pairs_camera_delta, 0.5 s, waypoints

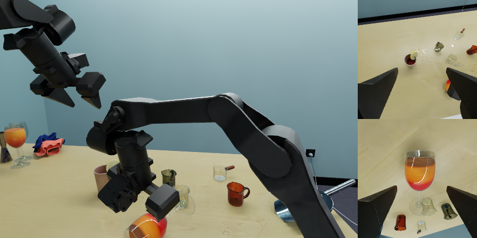R -78 210 460, 9 89 44, -75 -23 62, 85. L -256 -40 520, 20 63 75, 95 6 -31, 86. Camera 413, 0 -98 -20

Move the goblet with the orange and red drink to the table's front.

R: position x=+5 y=+68 z=+31 rotation rx=+0.1 ry=+0.0 rz=+0.2 | L: position x=+0 y=+0 z=+0 rotation rx=+0.0 ry=-0.1 rz=+0.0 grip=+1
